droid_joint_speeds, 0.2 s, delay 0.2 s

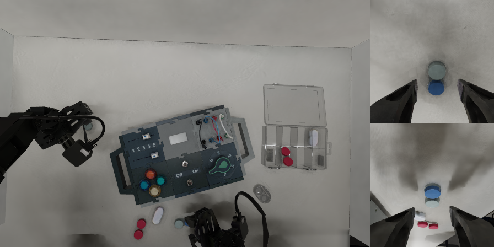R joints 48 14 57 90 23 39, 125 -18 47, -11 50 -86, -97 -23 0, 48. L joints 1 32 11 0 46 144, 428 312 49, 0 1 -100, -59 80 0, 49. Camera 420 9 631, 3 -2 -100, 1 -100 2

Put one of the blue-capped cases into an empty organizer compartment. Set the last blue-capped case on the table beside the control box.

[-0.01, 0.20, -0.03, 0.38, 0.04, -0.42, 0.31, -0.01, 0.09, -0.01, 0.00, -0.08, -0.01, 0.28]
